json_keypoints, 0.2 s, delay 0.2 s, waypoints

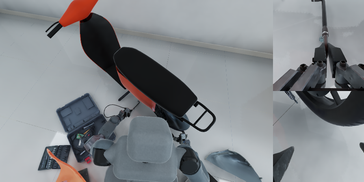R 306 -343 96, 79 19 -59, 24 -97 1, 101. L 539 127 37, 65 -49 -57, -60 -80 0, 6. Camera -94 38 1515, 52 3 -86, 6 -100 0
{"right": {"points": [211.4, -365.0, 166.2, 291.3, -283.7, 95.0, 320.5, -401.5, 96.6]}, "left": {"points": [460.8, 186.5, 105.9, 531.5, 117.0, 37.1, 547.0, 137.6, 37.0]}}

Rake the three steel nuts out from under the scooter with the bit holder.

{"left": {"points": [505.5, 147.6, 104.6, 578.1, 81.0, 35.4, 590.1, 97.0, 35.4]}}
